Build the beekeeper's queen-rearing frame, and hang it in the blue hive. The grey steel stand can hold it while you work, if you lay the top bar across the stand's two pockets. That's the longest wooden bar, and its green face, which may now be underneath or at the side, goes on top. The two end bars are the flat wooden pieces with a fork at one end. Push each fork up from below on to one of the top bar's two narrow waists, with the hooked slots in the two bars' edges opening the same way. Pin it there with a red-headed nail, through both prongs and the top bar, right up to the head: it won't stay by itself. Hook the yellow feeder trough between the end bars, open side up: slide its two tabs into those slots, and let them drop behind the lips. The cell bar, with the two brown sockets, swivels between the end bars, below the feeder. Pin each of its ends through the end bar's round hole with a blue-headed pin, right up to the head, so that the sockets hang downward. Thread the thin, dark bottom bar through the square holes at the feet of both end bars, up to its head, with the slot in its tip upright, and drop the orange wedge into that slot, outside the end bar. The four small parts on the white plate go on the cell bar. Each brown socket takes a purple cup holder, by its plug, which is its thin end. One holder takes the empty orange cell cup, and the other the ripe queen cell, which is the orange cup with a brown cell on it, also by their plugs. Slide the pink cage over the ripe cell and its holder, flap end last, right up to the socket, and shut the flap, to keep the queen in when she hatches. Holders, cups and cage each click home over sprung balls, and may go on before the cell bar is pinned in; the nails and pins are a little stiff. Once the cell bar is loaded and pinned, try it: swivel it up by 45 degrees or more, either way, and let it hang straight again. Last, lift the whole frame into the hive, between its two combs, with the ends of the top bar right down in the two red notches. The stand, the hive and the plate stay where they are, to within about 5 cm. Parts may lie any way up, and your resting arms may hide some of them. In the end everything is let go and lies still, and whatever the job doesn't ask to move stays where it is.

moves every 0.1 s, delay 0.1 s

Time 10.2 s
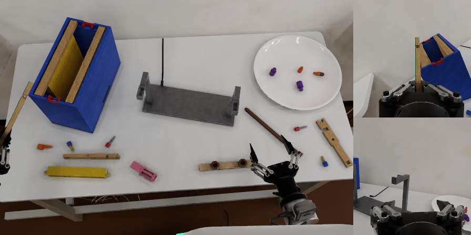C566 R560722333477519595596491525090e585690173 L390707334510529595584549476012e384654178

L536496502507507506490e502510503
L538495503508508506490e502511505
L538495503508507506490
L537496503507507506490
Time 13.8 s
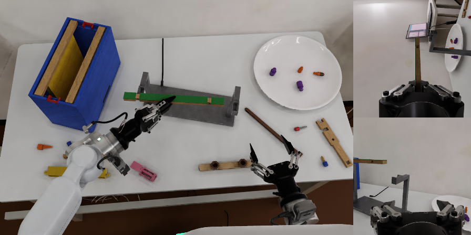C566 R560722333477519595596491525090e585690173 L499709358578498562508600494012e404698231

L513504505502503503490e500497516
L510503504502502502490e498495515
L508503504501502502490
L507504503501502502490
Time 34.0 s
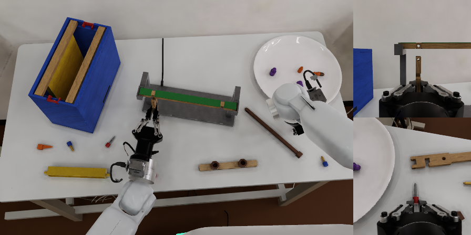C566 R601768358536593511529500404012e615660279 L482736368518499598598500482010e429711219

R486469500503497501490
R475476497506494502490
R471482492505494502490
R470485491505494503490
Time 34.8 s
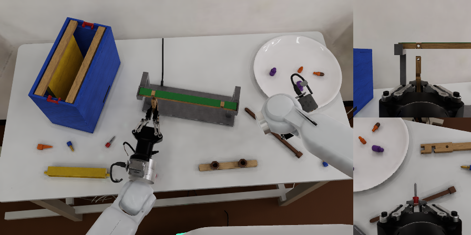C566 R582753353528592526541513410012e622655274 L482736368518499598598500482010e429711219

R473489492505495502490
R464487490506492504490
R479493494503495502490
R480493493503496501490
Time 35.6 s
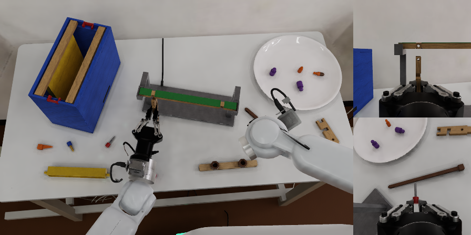C566 R562745347517590540553526419012e624655272 L482736368518499598598500482010e429711219

R470491491505494503490
R463487489505492503490
R477492493503495502490
R476492493503496502490e496511497
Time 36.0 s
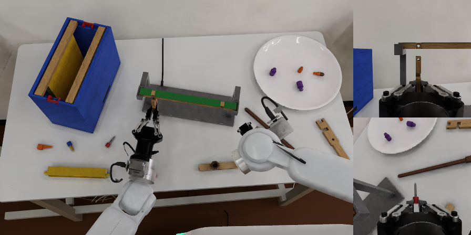C566 R552742343511588547558533425012e623658270 L482736368518499598598500482010e429711219

R470489493505494503490e495515496
R460489488505492504490
R462488491505492503490
R461487493505492503490
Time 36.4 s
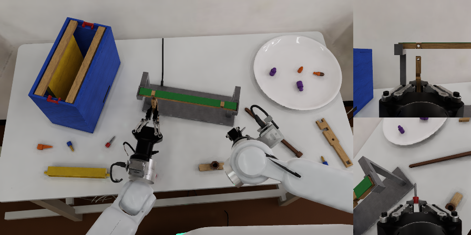C566 R541737341504585553562539433012e622662270 L482736368518499598598500482010e429711219

R462486494505492503490e489517501
R461486496504491503490e487519501
R460488496503491503490
R461487499503491502490
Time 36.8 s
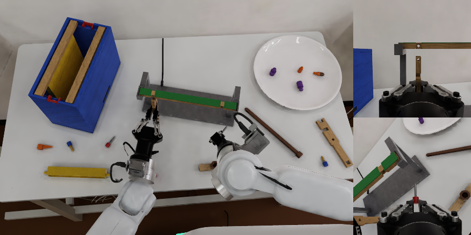C566 R527732339495581558568545443012e618667271 L482736368518499598598500482010e429711219

R461486502503491501490
R462484506503491501490e481513511
R462484507503490501490e480513510
R462486508502491501490
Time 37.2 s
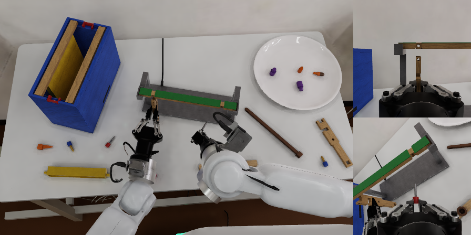C566 R513727339486579560575548454012e611670276 L482736368518499598598500482010e429711219

R463487510502491501490
R463485511502491501490
R463484511502490500490
R462483512503490500490
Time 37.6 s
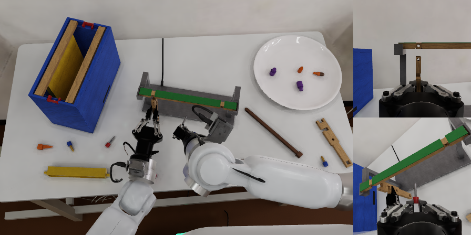C566 R499723342478578559580549465012e604672281 L482736368518499598598500482010e429711219

R465484512503491501490
R477489507501494501490
R482491506501496500490
R482491506501496500490e490491514
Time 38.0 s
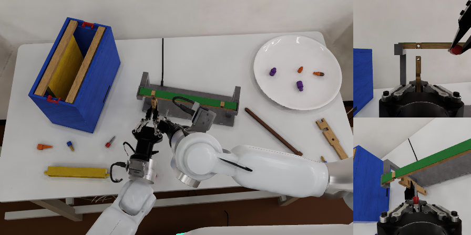C566 R488719345472576558583550475012e598671287 L482736368518499598598500482010e429711219

R481492505501496500490e491489514
R485492506502496500490
R487493504501496500490
R491495503
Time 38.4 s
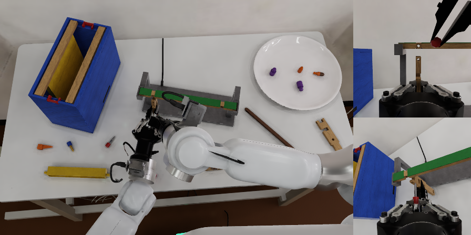C566 R482717347469576557585550480012e594668290 L482736368518499598598500482010e429711219

R491495503501498500490
R491495502
R491495502501498501490e497491507
R491496502e498490508
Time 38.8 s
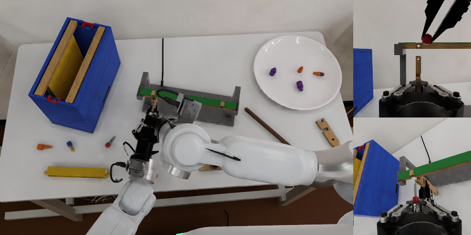C566 R479715347467576556585550483012e593667292 L482736368518499598598500482010e429711219

R496496503
R498497502
R498498501
R499498500
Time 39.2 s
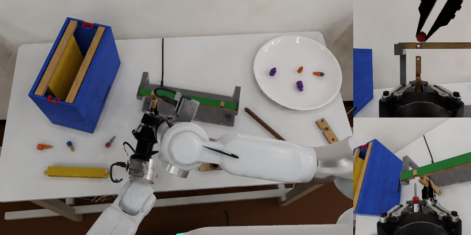C566 R478715348467575557585550484012e592665293 L482736368518499598598500482010e429711219

R498498500
R498499500
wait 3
L500498500500499499491
L500495500
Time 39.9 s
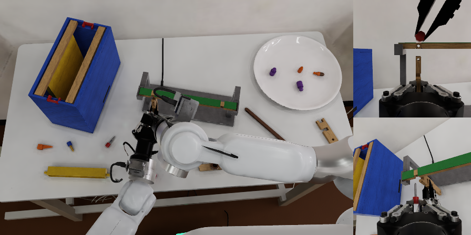C566 R478715348466575557585550484012e592665294 L481736368518499598598500482010e429711219

L501494499
L500493499
L499494499e493498503
L499493500e492497504
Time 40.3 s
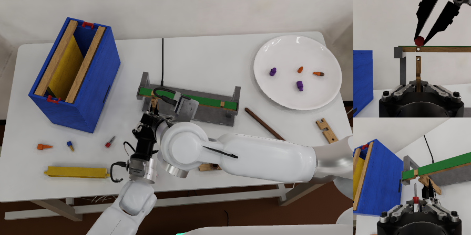C566 R478715348466575557585550484012e592665294 L481734368517499598598499483010e429711218

L502494500
L503496500
hold
hold
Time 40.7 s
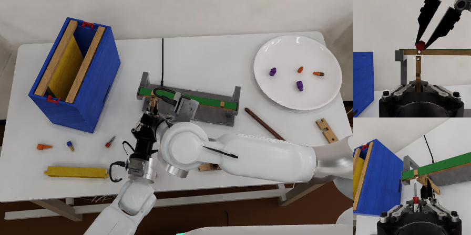C566 R478715348466575557585550484012e592665294 L481733368517499598598499483010e427710219

hold
L501497500
L501495500
L501494500
L500495500
L500497500
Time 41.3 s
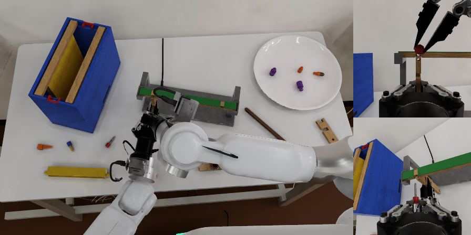C566 R478715348466575557585550484012e592665294 L482731368518499598598499482010e426710219

hold
hold
hold
L499497500
L499496500
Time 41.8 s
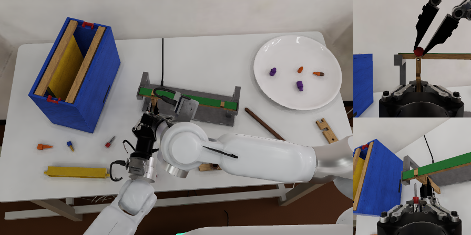C566 R478715348466575557585550484012e592665294 L482731368518499598598499482010e426710219

L499495500
L499495500
L499497500
hold
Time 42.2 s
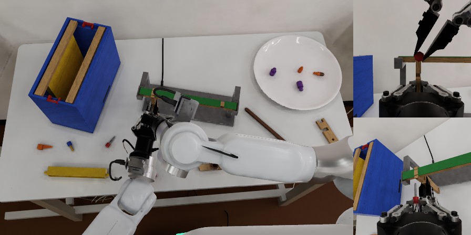C566 R478715348466575557585550484012e592665294 L482729368518499598598499482010e426710219

hold
hold
R501502502500499500490
R501505503
R503508504500499499490
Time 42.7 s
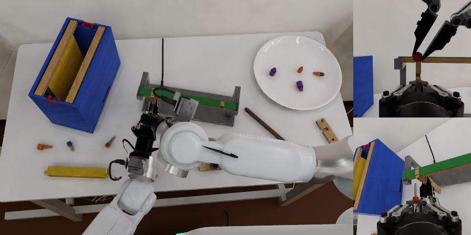C566 R477714348465575557585551485012e592665294 L482729368518499598598499482010e426710219

R503507502
R504505504
R504504506
R504503504
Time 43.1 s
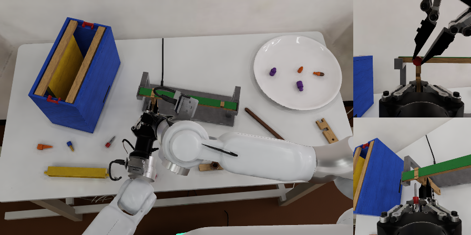C566 R477716350465575557585550486012e592665293 L482729368518499598598499482010e426710219

R503502501
hold
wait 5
R500501500500499500490
R501501501
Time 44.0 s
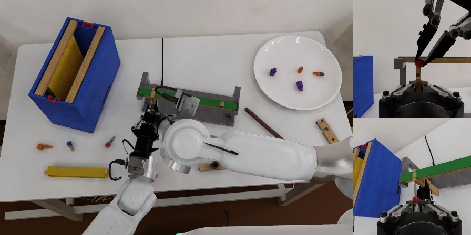C566 R478717350465575556586550486012e593665293 L482729368518499598598499482010e426710219

R502501504
R502500506
R501500506
R501499507
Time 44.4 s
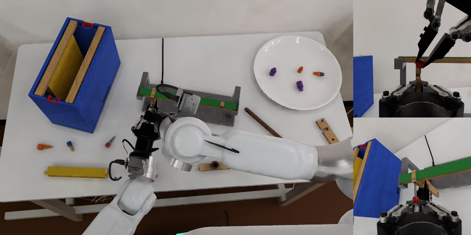C566 R479717351465575556586550486012e593665293 L482729368518499598598499482010e426710219

R503498509
R505495512
R507493515503501503490
R508493515504502506490
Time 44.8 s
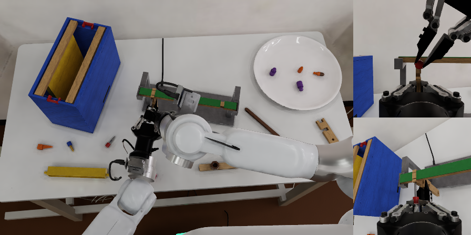C566 R478717352464576555585550487012e594665293 L482729368518499598598499482010e426710219

R507495510503503507490
R504498506502502507490
R503501507500501501490
R503502507499500495490
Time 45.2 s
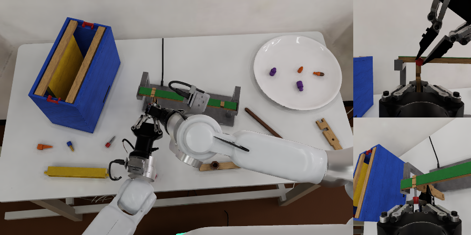C566 R479716355458571557581558487012e597666290 L482728368518499598598499482010e426710219

R502501508499500493490
R502500507499500492490
R502500507499500492490
R502500507499500492490
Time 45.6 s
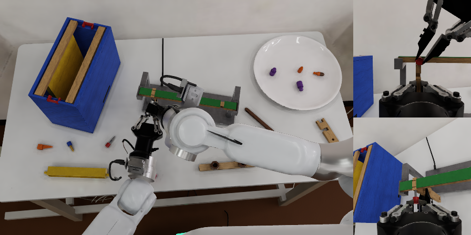C566 R479717356464575555586550487012e594664293 L482729368518499598598499482010e426710219

R503498507500500492490
R504495506500501492490
R504495506501503499490
R503497507501502506490
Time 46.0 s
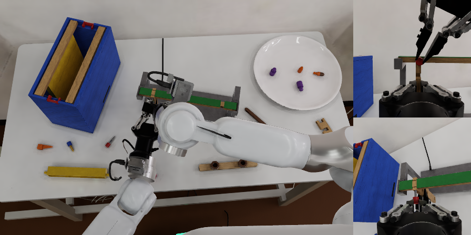C566 R480717356471579554590542486012e590662297 L482729368518499598598499482010e426710219

R503500508501501508490
R504499508502502508490
R505497506503503507490
R507494505503503507490
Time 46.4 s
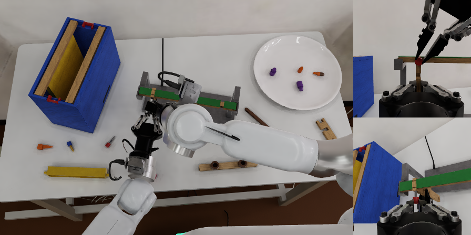C566 R479717356464576554585551486012e594664293 L482729368517499598598499483010e426710219

R507494506502502507490
R505499508501501507490
R503503509500500501490 L500502499
R503504508498500495490 L500502499
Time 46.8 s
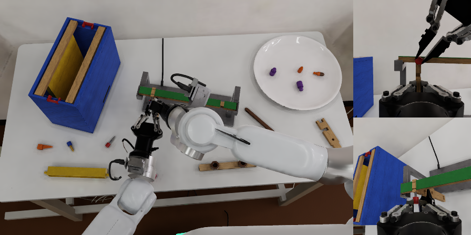C566 R479716358457571555580559486012e597666290 L482728368517499598598499483010e426710219

R501503507498500493490
R501501508499500492490
R502500506499500492490
R504496505500501492490
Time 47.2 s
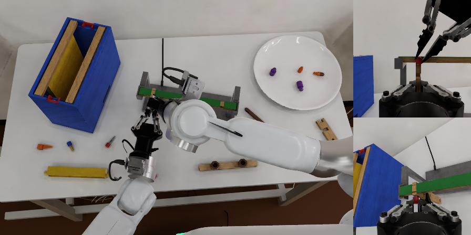C566 R480717359464577553585551485012e593664294 L482729368517500598598499483010e426710219

R506493504500502492490
R505494505498502493490
R503500508499501499490
R502505509502499505490 L499502500
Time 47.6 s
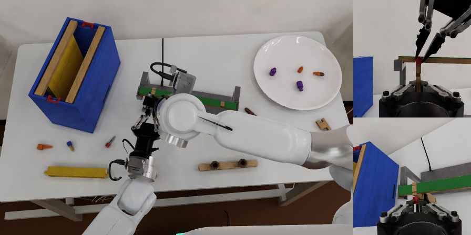C566 R480716359471581551589543483012e589661297 L482728368518499598598499482010e426710219

R503504509503500507490
R506498506502502507490
R506497505502502504490 L502498499
R507497505 L502499499
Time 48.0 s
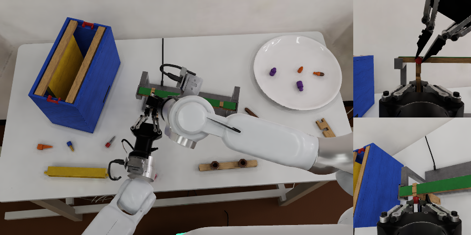C566 R479717360463577552585551485012e593663294 L481729368517500598598499483010e426710219

R505499506
R504502508
R500500500500500500490
R500500500
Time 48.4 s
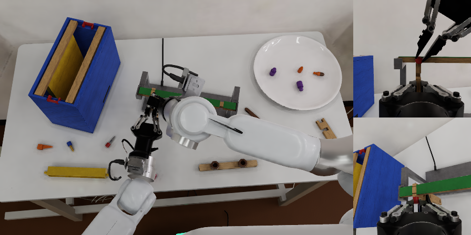C566 R480717360462576553584552485012e594663294 L481729368517500598598499483010e426710219

L502499499
L501499500
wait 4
R500500501500500500514 L501499500500500500514
R500500501500500500514 L501499500500500500513
R500500501500500500512 L501499500500500500511
hold
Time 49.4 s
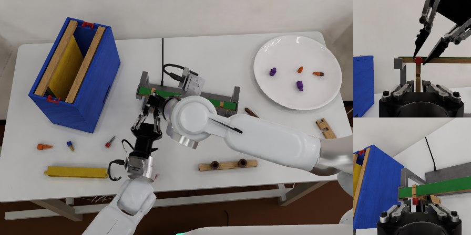C566 R480717360463576553584552485023e594663294 L481729368517499598598499483020e426710219

hold
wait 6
R505489492 L500500499
R510479485 L500500497
R521477487501499498523 L499500497
